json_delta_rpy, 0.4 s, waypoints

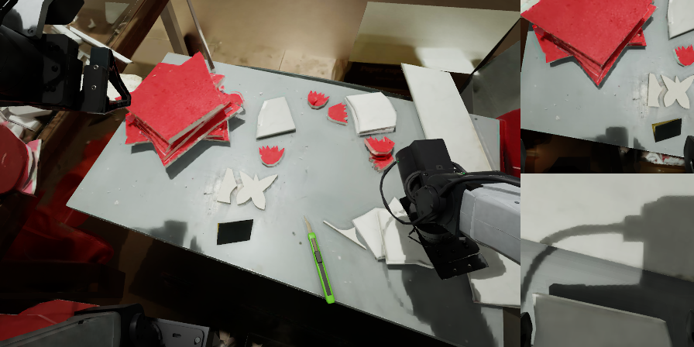R 249 -265 38, 17 -46 -87, -93 -37 2, 97. L 273 274 317, 46 0 -89, 1 -100 0, 98. Camera 54 0 566, 47 13 -87, 15 -99 -7

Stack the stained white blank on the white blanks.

{"right": {"position": {"x": 5.4, "y": 1.8, "z": -0.6}, "rotation": {"roll": 0.1, "pitch": -0.7, "yaw": 0.1}, "grip": 1.00}, "left": {"position": {"x": -0.1, "y": -0.1, "z": 0.1}}}
